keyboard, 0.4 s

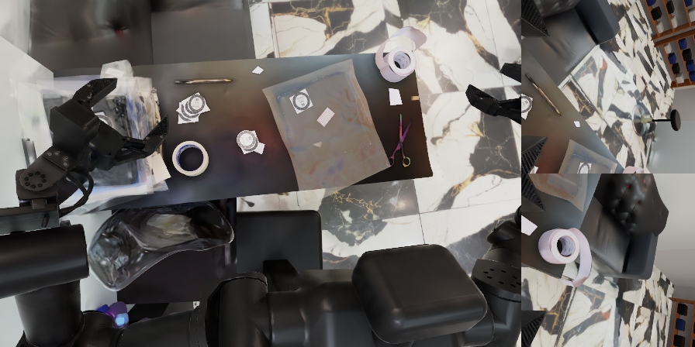R 593 663 295, -42 58 70, 86 0 51, 103. L -165 578 188, 41 53 74, 81 16 -57, 103. Camera 866, 9 99 8, 100 -9 0

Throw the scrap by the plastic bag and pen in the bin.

L> d78 f63 w97 k7 e5 j2
